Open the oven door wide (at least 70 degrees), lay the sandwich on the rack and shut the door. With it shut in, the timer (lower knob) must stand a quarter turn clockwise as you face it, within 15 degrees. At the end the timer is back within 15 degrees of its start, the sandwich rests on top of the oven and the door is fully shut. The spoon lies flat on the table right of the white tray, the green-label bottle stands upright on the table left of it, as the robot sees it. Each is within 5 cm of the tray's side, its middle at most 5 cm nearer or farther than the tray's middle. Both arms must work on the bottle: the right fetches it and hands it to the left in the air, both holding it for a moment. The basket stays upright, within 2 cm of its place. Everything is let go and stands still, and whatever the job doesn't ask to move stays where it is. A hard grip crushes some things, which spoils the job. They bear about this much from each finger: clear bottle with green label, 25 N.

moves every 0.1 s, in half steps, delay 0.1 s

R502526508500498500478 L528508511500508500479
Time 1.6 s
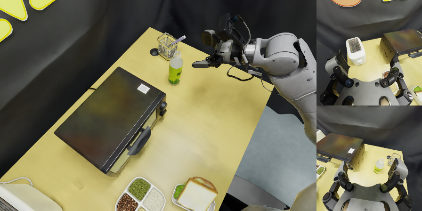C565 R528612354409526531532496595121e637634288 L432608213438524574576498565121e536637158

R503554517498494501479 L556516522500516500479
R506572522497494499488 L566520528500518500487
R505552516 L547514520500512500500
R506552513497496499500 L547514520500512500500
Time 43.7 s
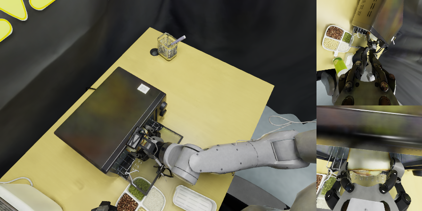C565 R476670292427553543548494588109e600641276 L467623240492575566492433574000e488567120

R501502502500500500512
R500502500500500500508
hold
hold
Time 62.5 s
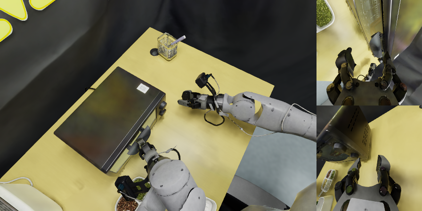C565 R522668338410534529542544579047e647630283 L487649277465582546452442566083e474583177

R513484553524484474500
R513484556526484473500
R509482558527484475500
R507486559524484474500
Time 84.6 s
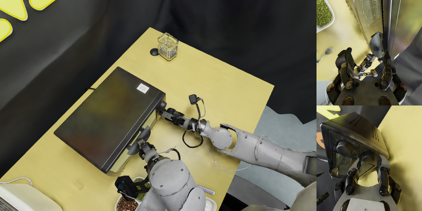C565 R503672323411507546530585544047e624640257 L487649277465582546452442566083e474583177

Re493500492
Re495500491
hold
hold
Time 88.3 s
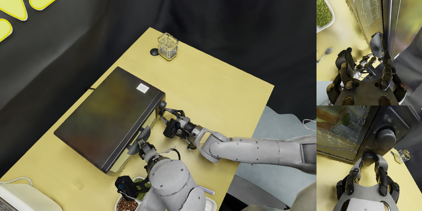C565 R502673323422511562548448570035e626640271 L487649277465582546452442566083e474583177

hold
hold
hold
R500500500500498500515
R500500500500498500515
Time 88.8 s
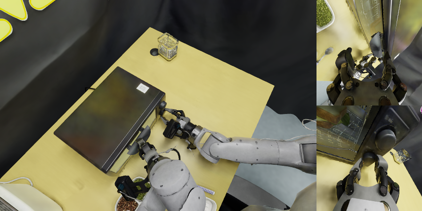C565 R502673323422511562548447570036e626640271 L487649277465582546452442566083e474583177

R499500498502500499511
hold
hold
hold
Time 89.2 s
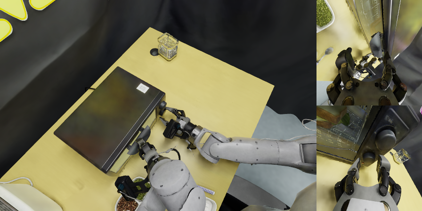C565 R502673323422511562548447570048e627640271 L487649277465582546452442566083e474583177

hold
R525494487497498499500
R552486473495498499500
R567486469
R542492481
R542484496492496498500 L495512508
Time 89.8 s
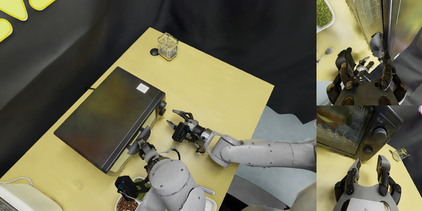C565 R511670318421513561547448572048e636637270 L487649277465582546452442566083e475583178

R554468505486494497500 L490526515
R567460506486494497500 L489536516
R543474502492496498500 L494524509
R543476502491494496500 L498518504
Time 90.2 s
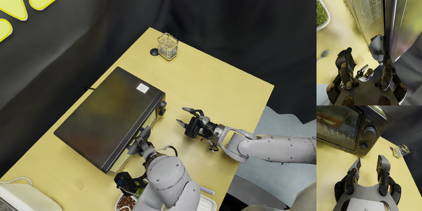C565 R520665318419519556543455578048e648631272 L486653280465581546452442566083e475585179

R555470502482490494500 L496518505
R561462505482490494500 L496522505
R556468499478488495500 L515518491
R552474494473486493500 L537516476
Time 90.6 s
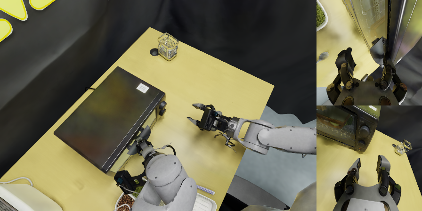C565 R530659317416529547536465587048e659623276 L485656281465581547452442565083e476586180

R540482492470486493500 L550520467
R526490489470486493500 L552526466
R514494496485492495500 L553532463
R507496503 L554538462
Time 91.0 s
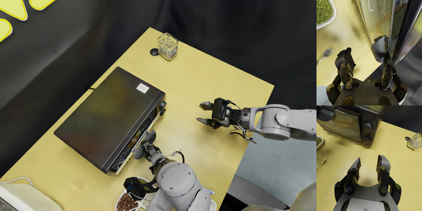C565 R537656315414541530526484595048e667613279 L492658277463580547452440564085e476588179

L539500472495502496500
L521460485495502496500
L504436500
L485446514
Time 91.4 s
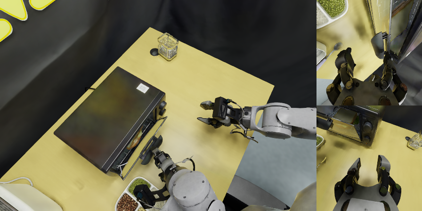C565 R537656315414542530526484595048e668613280 L499655272466582545451443566085e476589178

L477464516
L475472517
L479478515
L482482513e494470506
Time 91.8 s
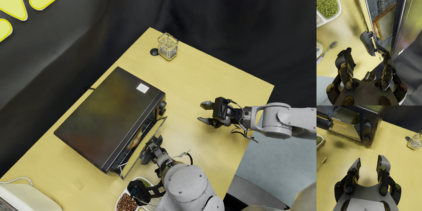C565 R537656315414542530526484595048e668612280 L496648275466582546452443566085e475584179

L487484510e494468509
L488486507
L490490506
L490490506
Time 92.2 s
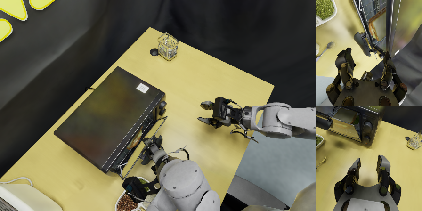C565 R537656315414542530526484595048e668612280 L493645277466582546451443566085e474580180

L489488509
L492492507
L497496502e498482504
Le498482504
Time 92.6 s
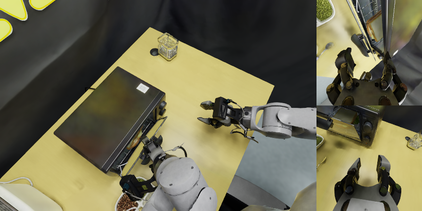C565 R537656315414542530526484595048e668612280 L492644278466582546451443566085e474579180

hold
hold
hold
hold
R500500500500500500540 L485496509500500500460
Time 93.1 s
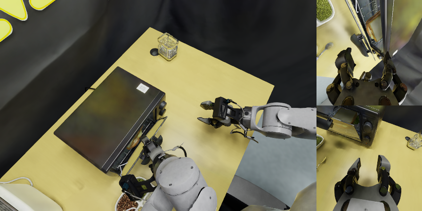C565 R537656315414542530526484595048e668612280 L491644278466582546452443566085e474577180

R500500500500500500540 L468492517500500500460
R500500500500500500540 L457494521501498502460
R500500500500500500540 L459498520501498502460
R500500500500500500528 L467514515500500500460
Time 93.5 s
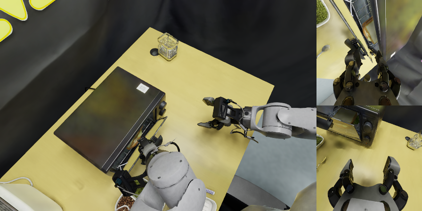C565 R537656315414542530526484595100e668612280 L486644281466582546451443566033e474576181

R500500500500500500512 L474526511500500500475
L480540502500500500494
L487548498
L512544477496510500500
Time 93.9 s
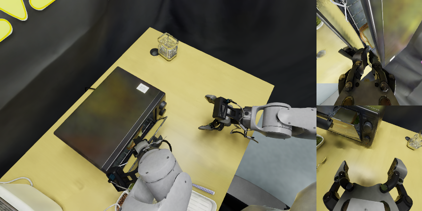C565 R537656315414542530526484595119e668612280 L481649283466582547452442566000e474578180

L535536458495520499500
L532524460496518498500
L526530458492522498500e496510463
L524530458492530498500e496506458
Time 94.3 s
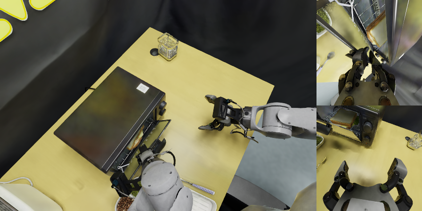C565 R537656315414542530526484595119e668612280 L486654278472582549460443572000e473579176

L523534453491532496500
L519536454492532498500
L515538456492532498500
L514540457490532499500
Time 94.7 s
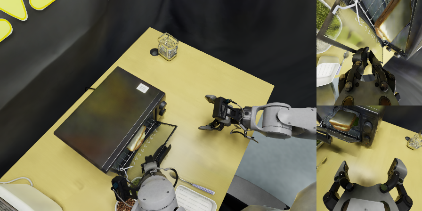C565 R537656315414542530526484595119e668612280 L492660270486585550479448583000e473579168

L512548453493530500500
L510556452493528500500
L503542463493514500500
L499544468495504499500e506520482
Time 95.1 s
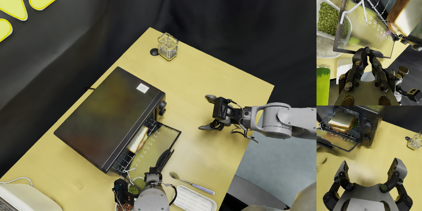C565 R537656315414542530526484595119e668612280 L495669262497587549497451587000e473578163

L502556464
L500542469
L502518485
L498504497
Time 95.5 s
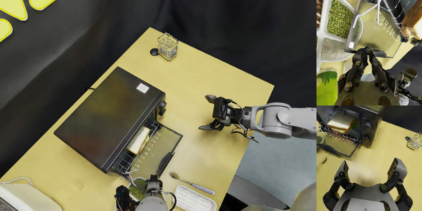C565 R537656315414542530526484595119e668612280 L495677257499588547498453588000e473581160

L491476485
L482450474501500502500
L478440476
R475504485497502499500 L475440482505498501500
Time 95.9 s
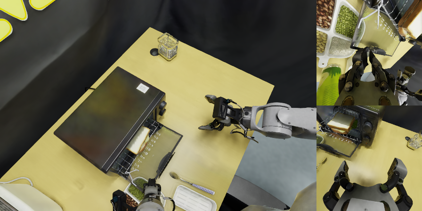C565 R537656315414542530526484595119e667613280 L494671253498588547498453588000e473578156

R451508469496506500500 L471440487509498499500
R435504458495508503500 L466440486510498501500e511482444
R455502471497504502500 L476460491507498503500e509494462
R452502471495504503500 L477462493505496501500
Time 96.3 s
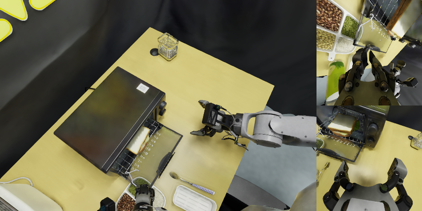C565 R529657310416543533529485594119e660621279 L488660250498586551497448586000e475573146

R445508468496508500500 L476454487507498500500
R434506456492508502500 L462440488508496502500
R455502471495504503500 L474460492505498501500
R455502471494504501500 L475460494505498501500
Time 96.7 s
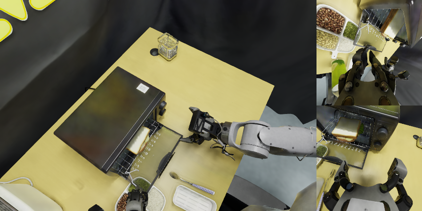C565 R519659304418544536534488593119e650630275 L483651248497584555495445583000e477570138

R445508468495508499500 L472450489508496502500
R431504455494508501500 L462440488511496503500
R453502468495504503500 L476460491505498501500
R454502470495504503500 L474460492505498501500
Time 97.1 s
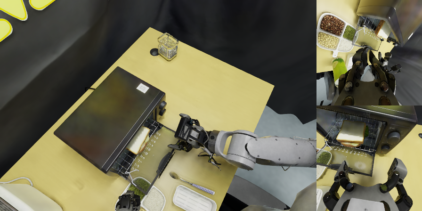C565 R510660298420546538539490592119e639636271 L478642245496581559494441580000e480567132

R444508466496508500500 L473450490508498502500
R436506457494506501500 L464444487509496504500
R454502467 L476460491505498501500
R464502475496504500500 L480466494504498502500
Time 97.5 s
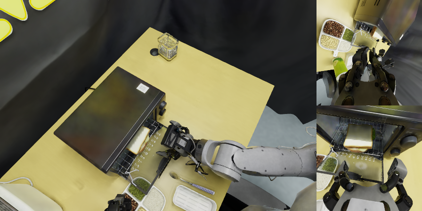C565 R500662292421546541543493590119e629640266 L473634243495578563493437577000e483565127

R466504479 L480468494505498501500
R464502475497502502500 L480470494505496501500
R471502480498504501500 L482476494
R476500484 L486478497
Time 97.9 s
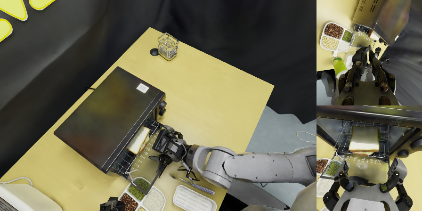C565 R494663288423547542545494589119e622641262 L470628242493576565492435576000e485564124

R480500486 L489482497503500501500
R484500489497502499500 L489484497
R486500488 L488486496504498502500
R483500487 L488486496
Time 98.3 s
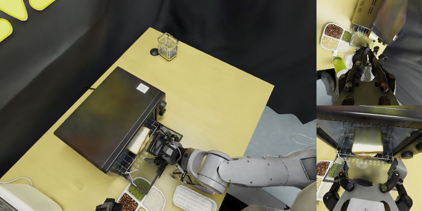C565 R491663286424548543547495588119e618642260 L469625241493575566492434575000e486563123

R484502489 L491486496
R489498493 L493488500
R495496496 L496494500
R498498497 L496496500
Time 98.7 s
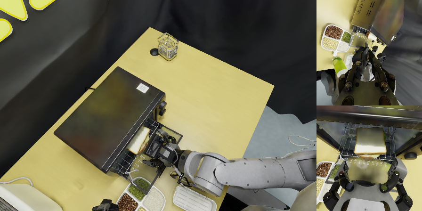C565 R489664285424548543547495588119e616642260 L468624241493574566492433574000e487563122

R498498497 L497498499
R498498497 L497498499
R498500497 L497498499
L497498499
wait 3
R479508515
R463516527
R461516533
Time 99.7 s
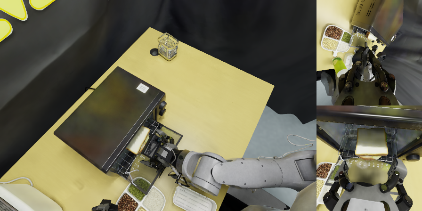C565 R486665286423548542546496588119e614642260 L468623241493574566492433574000e487563122

R474512523
R478510518
R480510514
R482510513
